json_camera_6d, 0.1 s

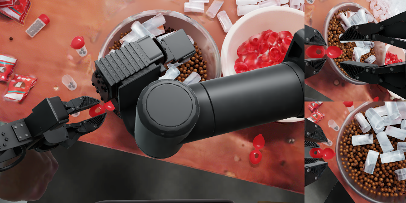R -77 -1 703, -21 17 96, 51 86 -3, 41. L -120 20 736, 61 -24 76, 47 88 -10, 27. Camera 864, -3 -27 -96
{"right": {"position": [-0.077, -0.001, 0.703], "rotation": [0.830, -0.488, 0.268, 0.515, 0.857, -0.034], "gripper": 0.041}, "left": {"position": [-0.120, 0.020, 0.736], "rotation": [0.642, -0.412, -0.647, 0.465, 0.880, -0.098], "gripper": 0.027}}

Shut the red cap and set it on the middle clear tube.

{"right": {"position": [-0.084, -0.023, 0.701], "rotation": [0.772, -0.590, 0.237, 0.593, 0.802, 0.066], "gripper": 0.044}, "left": {"position": [-0.140, 0.006, 0.744], "rotation": [0.535, -0.398, -0.745, 0.533, 0.844, -0.069], "gripper": 0.020}}
